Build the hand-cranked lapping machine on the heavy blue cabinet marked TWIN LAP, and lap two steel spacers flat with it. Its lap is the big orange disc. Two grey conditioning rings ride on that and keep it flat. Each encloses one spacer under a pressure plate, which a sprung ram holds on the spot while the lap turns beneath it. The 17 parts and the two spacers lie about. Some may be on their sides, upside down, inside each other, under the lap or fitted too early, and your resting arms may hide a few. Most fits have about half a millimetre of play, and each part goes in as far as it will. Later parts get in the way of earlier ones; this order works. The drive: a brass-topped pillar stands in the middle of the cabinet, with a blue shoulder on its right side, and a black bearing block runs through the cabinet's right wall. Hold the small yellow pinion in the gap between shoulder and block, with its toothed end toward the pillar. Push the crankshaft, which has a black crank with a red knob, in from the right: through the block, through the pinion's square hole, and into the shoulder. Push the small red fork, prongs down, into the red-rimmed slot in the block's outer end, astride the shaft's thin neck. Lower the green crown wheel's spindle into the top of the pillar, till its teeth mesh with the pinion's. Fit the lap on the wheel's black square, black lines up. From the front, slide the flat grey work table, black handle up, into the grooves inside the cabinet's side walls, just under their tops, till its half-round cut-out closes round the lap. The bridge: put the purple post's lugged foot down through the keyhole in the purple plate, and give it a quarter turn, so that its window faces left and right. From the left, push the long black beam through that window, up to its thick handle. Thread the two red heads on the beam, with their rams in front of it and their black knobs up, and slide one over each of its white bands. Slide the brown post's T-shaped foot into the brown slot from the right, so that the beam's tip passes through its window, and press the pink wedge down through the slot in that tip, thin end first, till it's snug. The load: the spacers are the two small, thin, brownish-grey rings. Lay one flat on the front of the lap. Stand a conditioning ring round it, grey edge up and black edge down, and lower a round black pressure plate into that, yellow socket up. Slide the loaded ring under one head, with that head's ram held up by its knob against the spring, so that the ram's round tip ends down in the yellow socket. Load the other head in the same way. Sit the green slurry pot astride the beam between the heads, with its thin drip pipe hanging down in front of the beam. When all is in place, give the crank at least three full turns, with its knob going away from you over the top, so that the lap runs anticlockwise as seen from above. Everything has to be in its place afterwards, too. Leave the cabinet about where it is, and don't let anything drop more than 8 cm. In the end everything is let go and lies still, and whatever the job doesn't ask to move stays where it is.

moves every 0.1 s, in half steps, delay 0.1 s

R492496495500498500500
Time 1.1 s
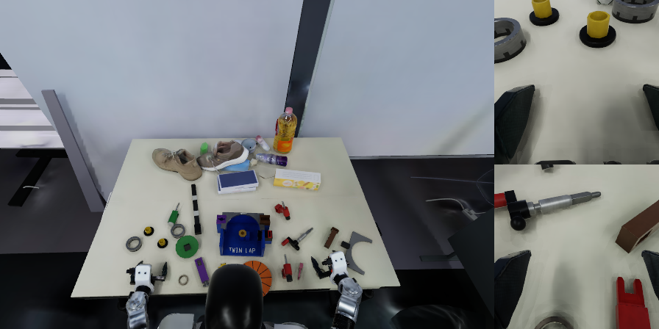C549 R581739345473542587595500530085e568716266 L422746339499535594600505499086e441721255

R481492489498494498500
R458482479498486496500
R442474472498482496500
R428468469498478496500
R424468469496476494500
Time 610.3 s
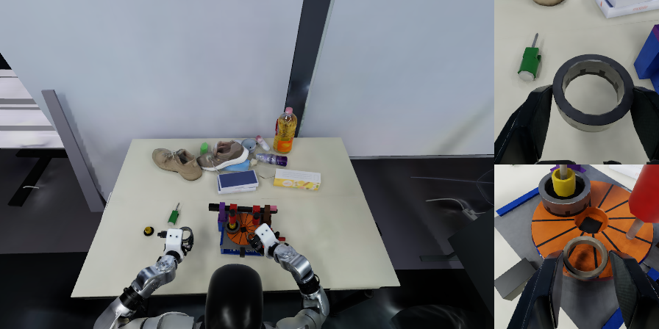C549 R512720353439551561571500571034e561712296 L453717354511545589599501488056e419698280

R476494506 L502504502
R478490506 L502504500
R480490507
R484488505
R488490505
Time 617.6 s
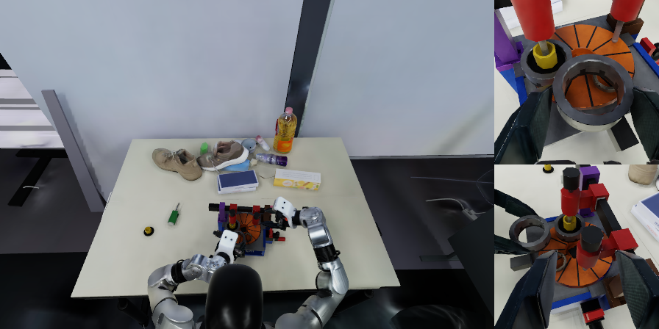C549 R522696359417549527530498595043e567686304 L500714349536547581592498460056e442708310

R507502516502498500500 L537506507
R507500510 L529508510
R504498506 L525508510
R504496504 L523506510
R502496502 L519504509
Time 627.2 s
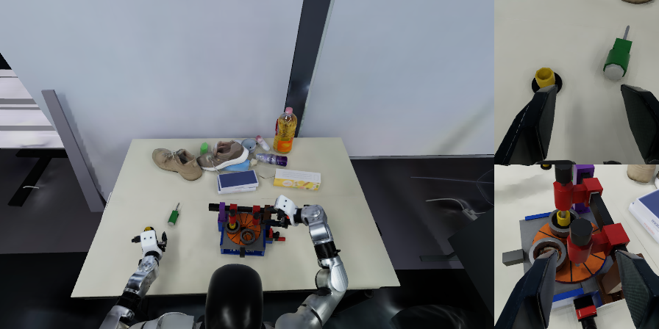C549 R523697362417549526528497596044e567684305 L423730361484538591598498518050e420703276

L458528501498492504500
L460528501498492504500
L464524499498492504500
L468520498498494504500
L474516498498494504500
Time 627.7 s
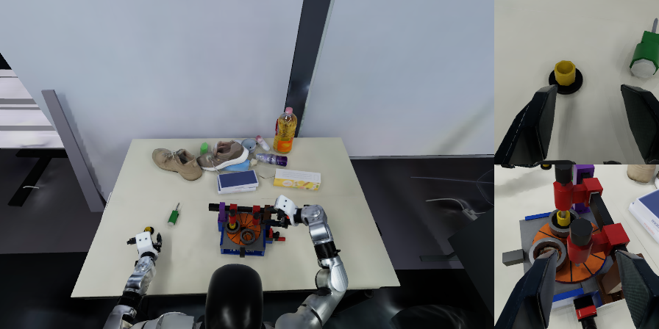C549 R523697362417549526528497596044e567684305 L416736362479538590597498524050e422706277

L476514498500494504500
L478516496500496504500
L478514496498496504500
L478514498498496504500
L482510497
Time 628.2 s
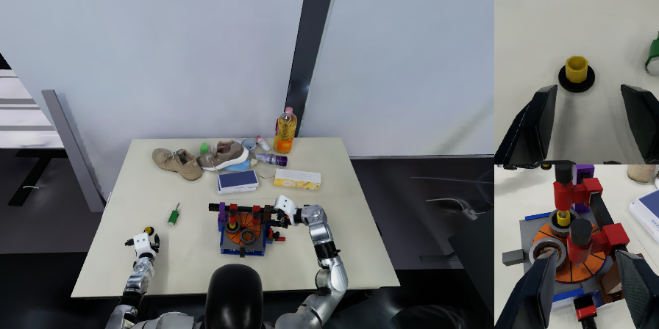C549 R523697362417549526528497596044e567684305 L413739363477538590597498526050e422707277

L486508495
L488504495
L490504495
L490504495
L492504495
L492504495
L492504495
L492502495
L490502495
L492502495
L492504495
L492504495
L486506501498500504500
L482510507498502504500
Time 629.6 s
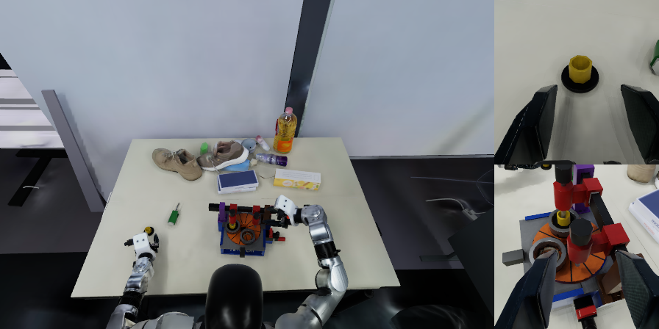C549 R523697362417549526528497596044e567684305 L412739363476537590597498526050e423708279

L477516522498506504500
L474520530498508504500
L472526530496504504500
L474528524494500504500
L481524515494500504500
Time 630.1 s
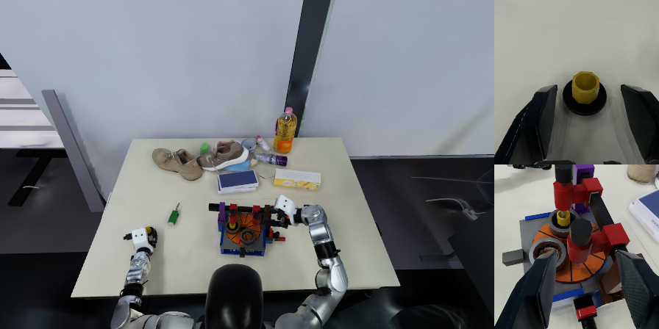C549 R523697362417549526528497596044e567684305 L409741370480536591598499522050e425709285

L485520509494498504500
L488514503
L492508499
L494504496498500502460
L496502496498500502460
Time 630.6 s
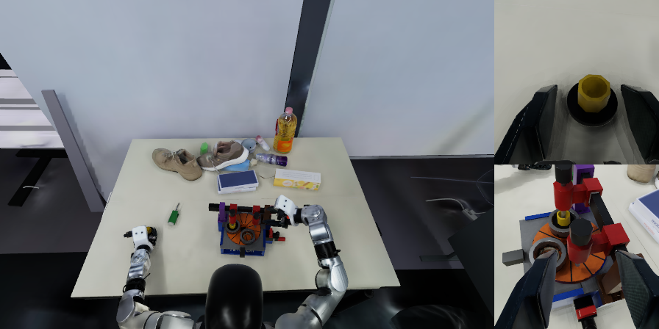C549 R523697362417549526528497596044e567684305 L408744372480538590598500522044e426710289

L496502496498500502464
L496502496498500502479
L496502496498500502479
L496502496498500502479
L494502496
L496502496
L496496496
L494490496
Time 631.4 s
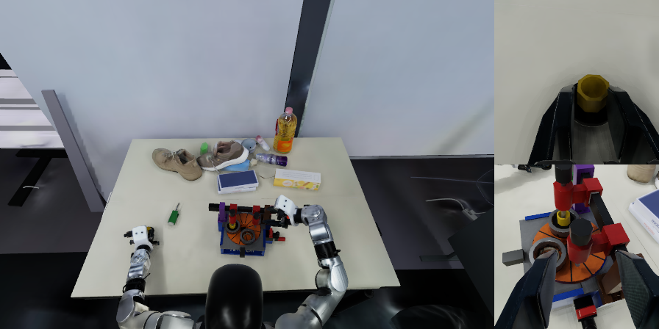C549 R523697362417549526528497596044e567684305 L408744372480538590598500521022e426709289

L496476498
L496466498
L496460498
L496456498
L496464500
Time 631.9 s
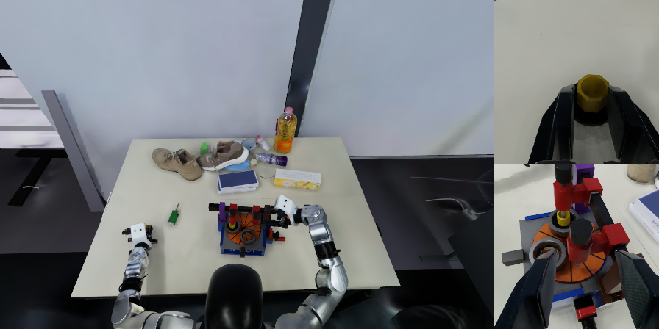C549 R523697362417549526528497596044e567684305 L408738372480538590598502521022e424707288

L498476498
L496486498
L496490498
L494494498
L494496498
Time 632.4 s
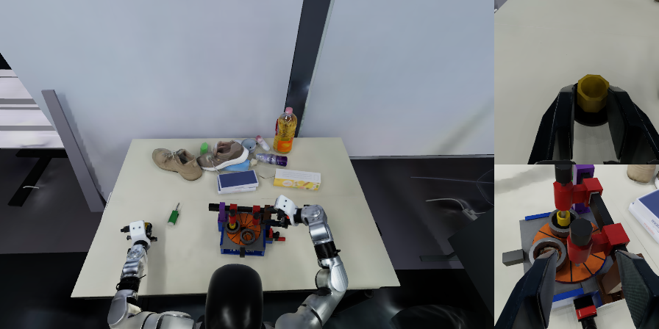C549 R523697362417549526528497596044e567684305 L408735372481539590598501521022e423705287

L492496499
L492496499
L492496499
L492496499
L492496499
L494496498
L494498498
L496500498
hold
